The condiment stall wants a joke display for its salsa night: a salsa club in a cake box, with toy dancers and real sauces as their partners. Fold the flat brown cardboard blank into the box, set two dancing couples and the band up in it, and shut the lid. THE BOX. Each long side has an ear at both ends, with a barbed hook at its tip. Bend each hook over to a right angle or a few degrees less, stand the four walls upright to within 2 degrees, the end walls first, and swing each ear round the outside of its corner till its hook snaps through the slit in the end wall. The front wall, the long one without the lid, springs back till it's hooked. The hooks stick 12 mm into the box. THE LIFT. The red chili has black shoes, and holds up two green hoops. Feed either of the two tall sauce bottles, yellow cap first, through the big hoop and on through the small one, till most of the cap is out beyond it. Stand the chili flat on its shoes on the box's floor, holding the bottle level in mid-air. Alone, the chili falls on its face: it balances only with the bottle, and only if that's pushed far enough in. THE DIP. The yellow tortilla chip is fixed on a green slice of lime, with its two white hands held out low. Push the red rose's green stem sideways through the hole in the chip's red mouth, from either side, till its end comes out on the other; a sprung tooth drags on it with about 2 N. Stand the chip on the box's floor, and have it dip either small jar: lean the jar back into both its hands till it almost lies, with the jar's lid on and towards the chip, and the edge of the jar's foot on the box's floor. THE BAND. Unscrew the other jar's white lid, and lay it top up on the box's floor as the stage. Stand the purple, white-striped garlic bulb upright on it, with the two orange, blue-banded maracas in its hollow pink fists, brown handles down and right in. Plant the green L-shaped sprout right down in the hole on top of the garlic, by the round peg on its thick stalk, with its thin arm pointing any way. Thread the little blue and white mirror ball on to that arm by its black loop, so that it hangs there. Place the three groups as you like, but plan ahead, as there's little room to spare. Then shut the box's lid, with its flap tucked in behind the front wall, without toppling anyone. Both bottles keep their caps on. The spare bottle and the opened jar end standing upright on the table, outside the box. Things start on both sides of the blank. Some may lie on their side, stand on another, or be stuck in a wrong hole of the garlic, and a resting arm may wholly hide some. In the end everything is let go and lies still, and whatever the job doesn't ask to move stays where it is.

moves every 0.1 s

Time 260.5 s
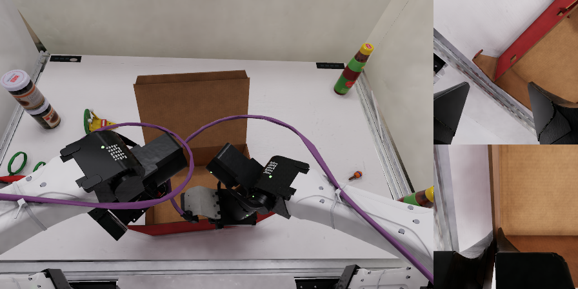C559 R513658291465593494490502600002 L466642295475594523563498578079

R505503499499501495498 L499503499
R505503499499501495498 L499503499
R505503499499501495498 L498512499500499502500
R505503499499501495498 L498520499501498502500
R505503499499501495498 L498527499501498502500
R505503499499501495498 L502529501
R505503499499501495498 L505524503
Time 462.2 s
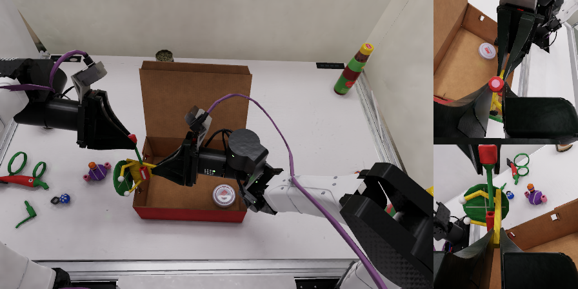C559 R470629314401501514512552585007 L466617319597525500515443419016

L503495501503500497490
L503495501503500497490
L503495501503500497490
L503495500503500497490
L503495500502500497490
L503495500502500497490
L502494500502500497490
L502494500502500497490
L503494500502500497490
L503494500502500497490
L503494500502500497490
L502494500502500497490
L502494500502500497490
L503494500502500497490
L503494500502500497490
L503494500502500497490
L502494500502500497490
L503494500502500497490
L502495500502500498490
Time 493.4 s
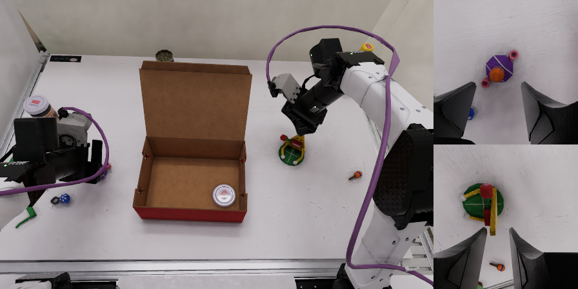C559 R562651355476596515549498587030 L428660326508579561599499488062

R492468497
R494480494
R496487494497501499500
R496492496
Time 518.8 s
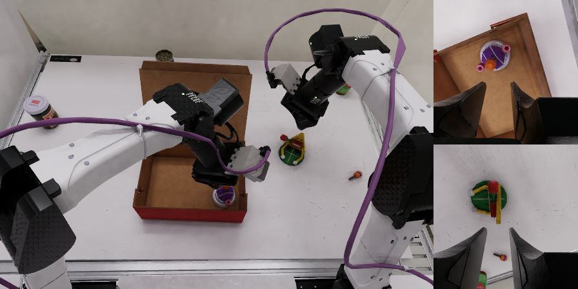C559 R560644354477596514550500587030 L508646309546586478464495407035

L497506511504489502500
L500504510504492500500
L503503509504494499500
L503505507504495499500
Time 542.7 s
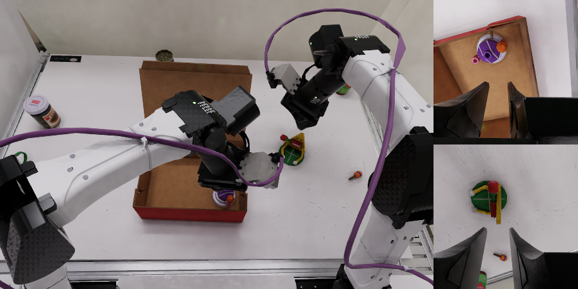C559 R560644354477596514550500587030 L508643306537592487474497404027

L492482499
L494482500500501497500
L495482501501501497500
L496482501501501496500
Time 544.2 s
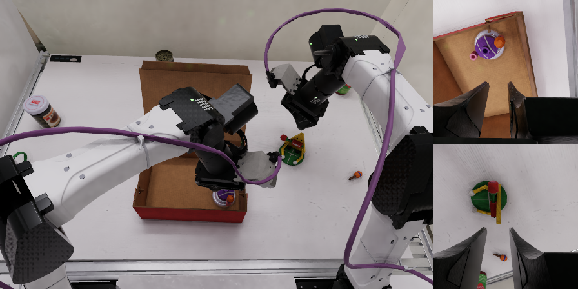C559 R560644354477596514550500587030 L507641306536592487474497404027

L498487500501501496500
L500493498
L501499497
L501502498
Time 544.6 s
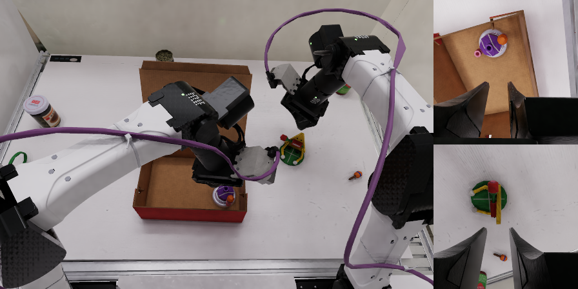C559 R560644354477596514550500587030 L507638306539591488473499404027

L501503498
L501503498
L501503498
L501503498
R506501497499505500500 L500502498496495501500
R512502494497511500500 L500501498494490501500
R518503489495519500500 L499500499491483502500
R523503485494524500500 L499499500488477502500
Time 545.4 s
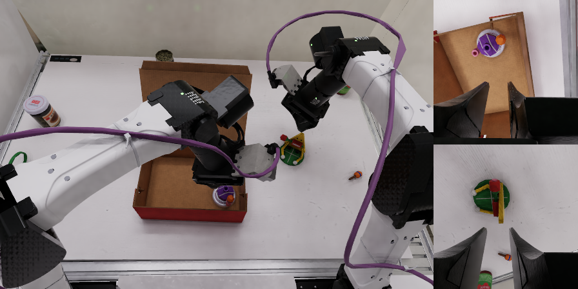C559 R562646352477597512556503583030 L507637306540591488480496402027

R528501483493528499500 L499499501487473503500
R529498483494530498500 L499501500485471504500
R528495484496530498500 L499504499485470505500
R527495482495531498500 L499506499484470505500
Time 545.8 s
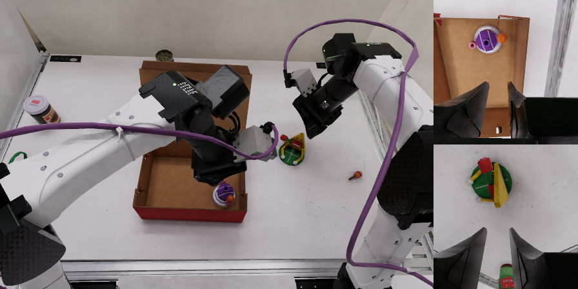C559 R569647349481598510575508565030 L506634306542590489505486401027

R527496482495531498500 L499508499483469505500
R527497483495531497500 L499507500483469505500
R527499481494531497500 L500507501483469505500
R526499481494531497500 L500506501483470506500
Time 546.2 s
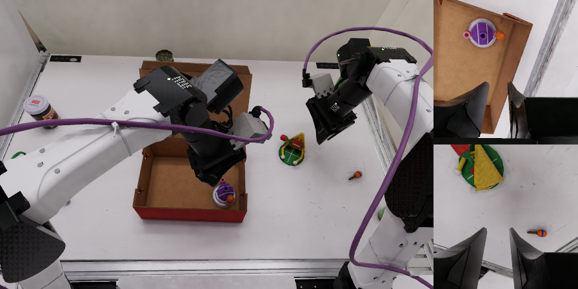C559 R575648345484598509589510545030 L506633305543590490528476407027

R526499481494531497496 L500507501483470506504
R526499480494531497500 L500507501483470506500
R525500480494531497500 L499507500483469506500
R525500479494531497500 L499506500484469506500
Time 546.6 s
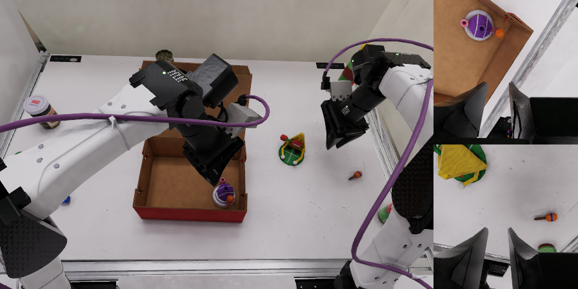C559 R583650341487599506598512515027 L506631305544589490554465423031

R524500480495531496500 L499506501484469506500
R524501480495530496500 L499505501484470507500
R524501481495530496500 L498504502484470507500
R524502482496531495500 L497504502484470507500
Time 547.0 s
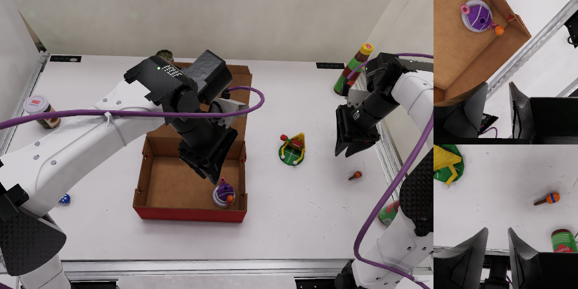C559 R589652337490599503599511488027 L506629306543590490573459445031

R524502483496531495500 L497504502484469507500
R524503482496531494500 L496505502484469508500
R524503484497531494500 L496504502485469508500
R524504484498531493500 L495503502485470508500
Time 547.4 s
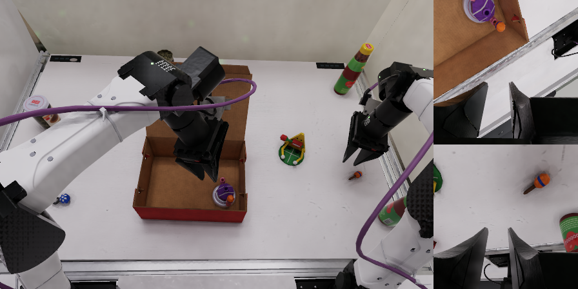C559 R595654332493600500592507461027 L505628306542590490586457472031

R523504485499531493500 L495502502486470508500
R523504486500531492500 L493500503486470509500
R522502487503530492500 L493499503487469509500
R522502487505529492500 L492498503488469510500
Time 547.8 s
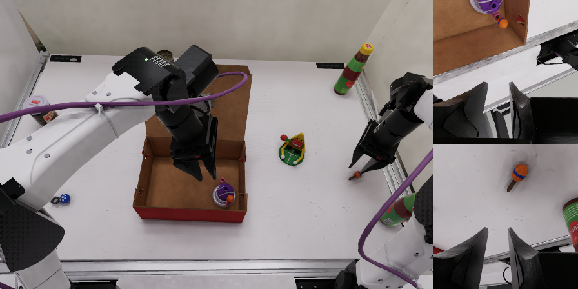C559 R600657328496600500578503437027 L504627307540591488591459500031

R519506490506523492500 L491497504489469510500
R516510495506517493500 L490496504490471510500
R513511500505511494500 L491496504493476509500
R511512501503508495500 L491495504495478508500
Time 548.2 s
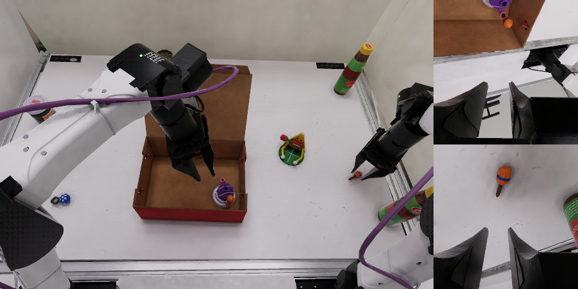C559 R603660326499600504568504427027 L503626308537592488591467525031

R510509502503505495500 L491495504496480508500
R510509501502504496500 L491494504497482508500
R509509499501504496500 L491495504498483508500
R509506498500503496500 L490495504498482509500
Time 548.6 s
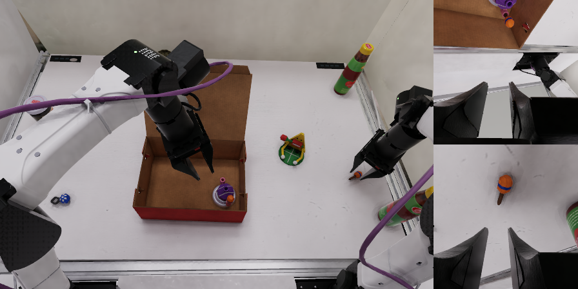C559 R603662327500600507567505426027 L502624308535593489587472540031

R508505497500503497500 L489495504498481509500
R507503496499503497500 L490496504499484508500
R507503496499503497500 L491497504500487507500
R507503495498503497500 L492498504501489507500
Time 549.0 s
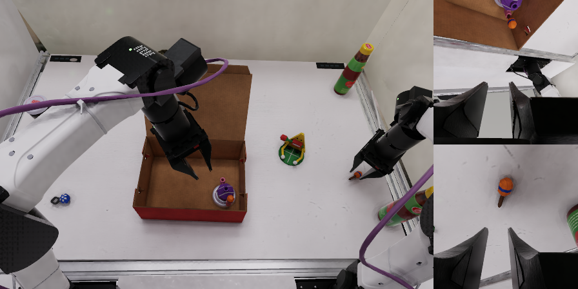C559 R604663328500600507567505426027 L501623308532594490583476550031

R507502495498503497500 L493499504501492506500
R507502495498503497500 L494500504502494505500
R507502495498503497500 L494501503502496505500
R507502495498503497500 L495501503502496504500
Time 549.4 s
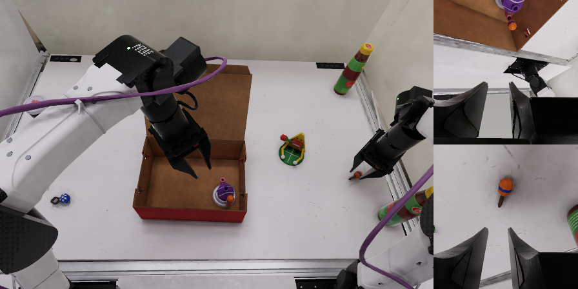C559 R604663328501600507566505425027 L501623309531595492582478553031

R507502495498503497500 L495501503502497504500
R506502495498502497500 L495501503502497504500
R504502496 L495501503502497504500
R502502497 L495501503502497504500
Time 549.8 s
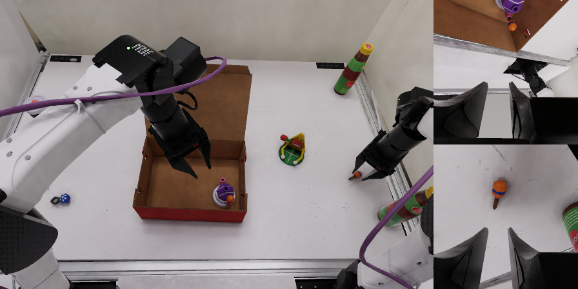C559 R605663327503600506565503424027 L501623309531595492581478554031

R500502498 L495501503502497504500
R500501498 L495501503502498504500
L495501503502498504500
L496501502501498503500
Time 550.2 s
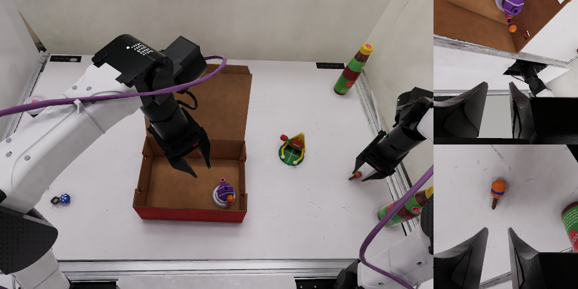C559 R606663327503600506565502424027 L500623310531595493581478554031

L497501502501498503500
L497502502501498502500
L497501502501498502500
L497502502
L497502501501499503500
L497502501500499503500
L497502501500499503500
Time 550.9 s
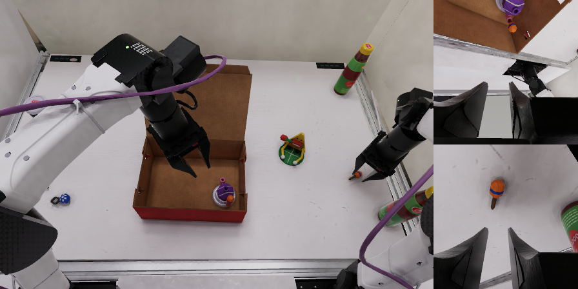C559 R605663326503600505565502424027 L500622309530595493581478554031

L497502501
L497503502
L497504502
L498504502
L498504502
L498504502
R501508502501504501500 L498504502
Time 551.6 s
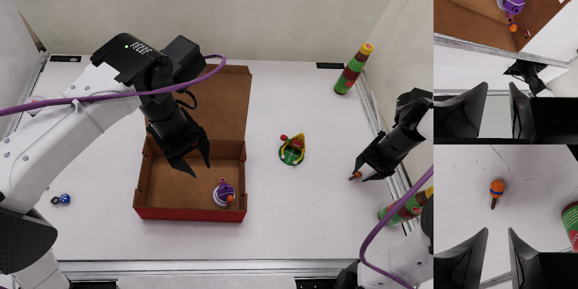C559 R605663326503600505565502424027 L500622309530595493581478554031

R502516502502507501500 L498504502
R502516502502508502500 L498503501
R502517504502508502500 L499503501
R501515507502507502500 L499503501
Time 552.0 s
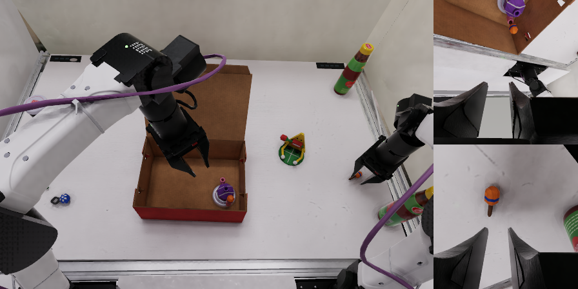C559 R607667326504600507560503420027 L500622310529595494581479555031

R500517507502506502500 L500502501
R499518504500504503500 L500502501
R499517503500503503500 L500502501
R499515503500502503500 L500502501
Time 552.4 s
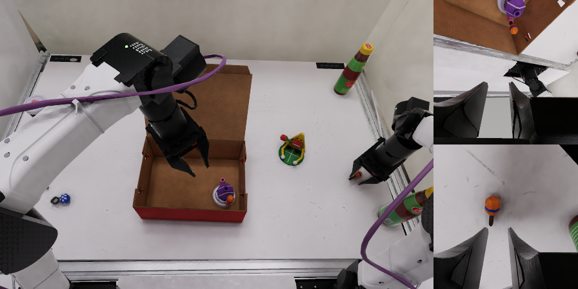C559 R607670327505600508557504418027 L500622310529596494581479555031

R498515503 L501502501
R498515503 L501502501
R497514503 L501502501
R497511502499501503500 L501502501
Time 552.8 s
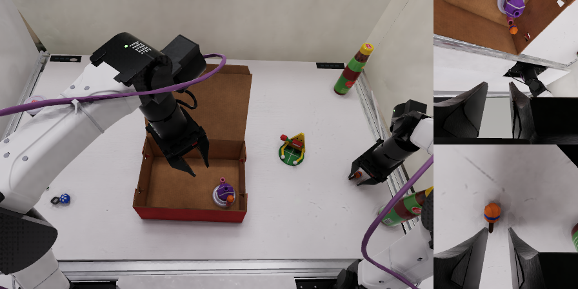C559 R607672327505600508556504418027 L500622310529596494581479555031

R497508501 L501503500
R497507501499500503500 L500503500
R497507501499500503500 L500503500
R496507500499500503500 L500503500
R496507500499500503500 L500503500
R496507500499500503500 L500503500
R496507500499500503500 L500503500
R496506500499500503500 L500503500
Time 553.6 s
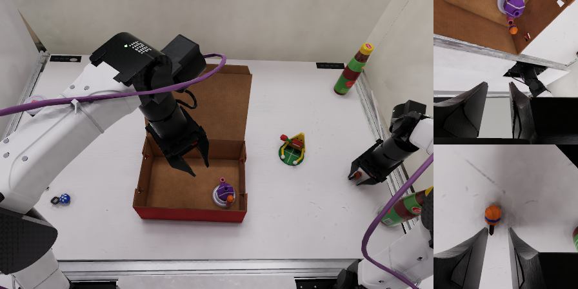C559 R607673328505600509556504417027 L500622310529596494581479555031

R497506500499500503500 L500503500
R497505500 L500503500
R497505500 L500503500
R497505500 L500503500
R497504500 L500503500
R497504500 L500503500
R497504500 L500503500
R497504500 L500503500
R497504500 L500503500
R497504500 L500503500
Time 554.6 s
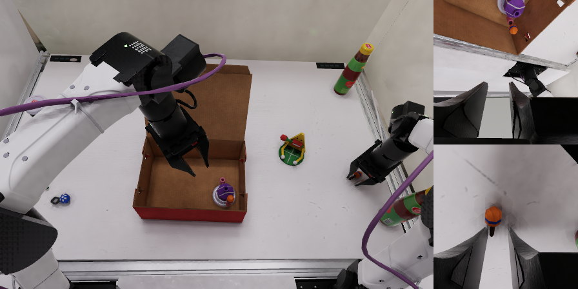C559 R607674328503600508556505417027 L499622310529596494581479555031

R498502500 L500503500
L500503500
L500502500
L500502500
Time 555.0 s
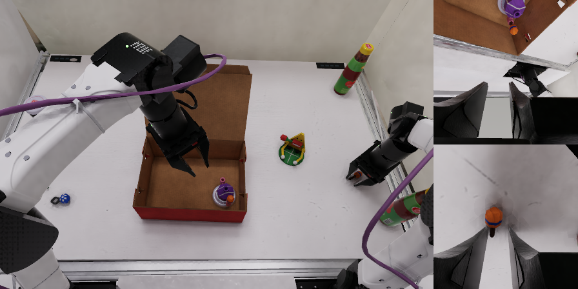C559 R606674328502600508556505418027 L500623310529596494581479555031

hold
hold
hold
hold
R501500500500500500473
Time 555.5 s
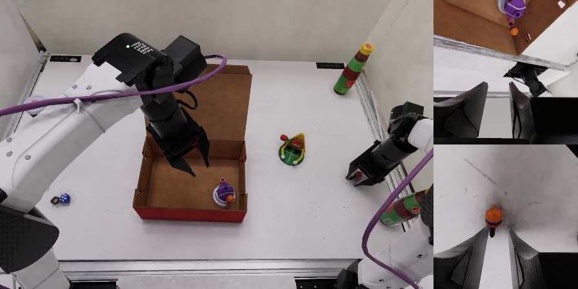C559 R606674328502600508556505417022 L500623310528596494581480555031

R501500500500500500473
R500500500500500500483
hold
hold
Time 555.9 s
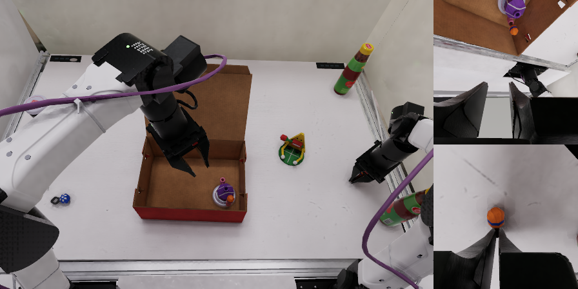C559 R607674327502600508556505417005 L500623310528596494581480555031

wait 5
R500490500
R500480500
R500475500
R501470502
R502474504
